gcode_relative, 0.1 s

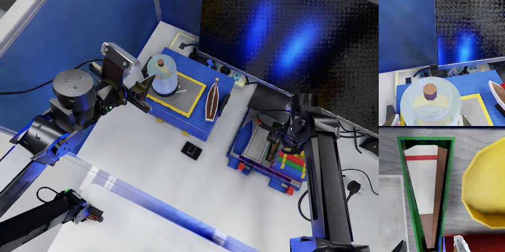R 445 -172 79, 10 -1 -99, -2 -100 1, 32. L 384 226 310, 90 -22 -37, -24 -97 0, 42. Camera 176 10 828, 25 12 -96, 42 -91 0

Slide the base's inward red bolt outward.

T1 G91 G1 X-11.3 Y4.1 Z9.4 A0.1 B-3.4 C1.4 S33.0
T2 G91 G1 X0.0 Y0.0 Z0.0 A0.0 B0.0 C0.0 S41.8
